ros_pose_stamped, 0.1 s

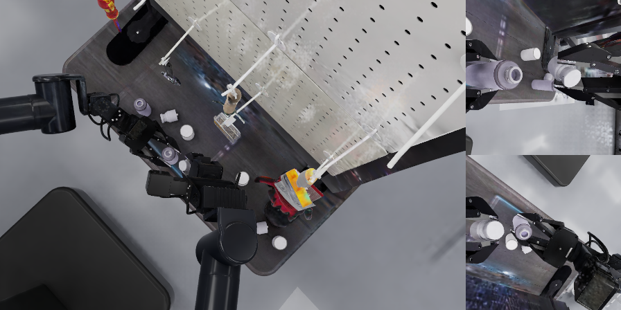R 507 -54 184, 3 52 -85, 79 51 34, 27. L 488 7 95, 17 -85 -50, -98 -20 0, 32. Camera 485 -192 1401, 9 8 -99, 73 -69 1
right_pose: {position: {x: 0.5068, y: -0.0537, z: 0.1838}, orientation: {x: -0.425, y: -0.863, z: -0.250, w: 0.106}}
right_gripper: {position: 0.0271}
left_pose: {position: {x: 0.4880, y: 0.0072, z: 0.0945}, orientation: {x: 0.671, y: -0.547, z: 0.388, w: 0.317}}
left_gripper: {position: 0.0319}

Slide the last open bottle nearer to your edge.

right_pose: {position: {x: 0.5115, y: -0.0586, z: 0.1710}, orientation: {x: -0.372, y: -0.900, z: -0.221, w: 0.056}}
right_gripper: {position: 0.0000}
left_pose: {position: {x: 0.4880, y: 0.0072, z: 0.0946}, orientation: {x: 0.671, y: -0.546, z: 0.387, w: 0.317}}
left_gripper: {position: 0.0000}
